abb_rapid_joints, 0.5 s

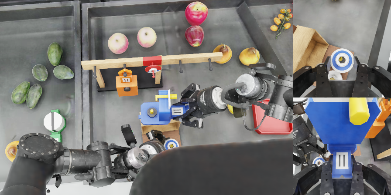R joints 71 -21 -22 68 61 1 -30, 344 -52 209, 0 62 -79, 100 0 0, 39. L joints -43 -1 13 -73 -64 19 -20, 254 -36 90, 28 -48 -83, -90 -42 -5, 52. Camera 101 48 1053, 33 0 -94, -1 -100 0
T_ROB_R: MoveAbsJ [70.5,-20.5,-21.7,68.4,61.3,1.1,-29.6], vmax, fine, tool0;
T_ROB_R: g_MoveTo 39.1;
T_ROB_L: MoveAbsJ [-43.4,-0.7,12.5,-73.0,-63.9,19.2,-20.4], vmax, fine, tool0;
T_ROB_L: g_MoveTo 51.7;

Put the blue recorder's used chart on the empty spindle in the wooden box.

T_ROB_R: g_MoveTo 0.0;
T_ROB_L: MoveAbsJ [-42.4,-2.7,10.7,-65.1,-61.1,17.6,-12.4], vmax, fine, tool0;
T_ROB_L: g_MoveTo 45.7;
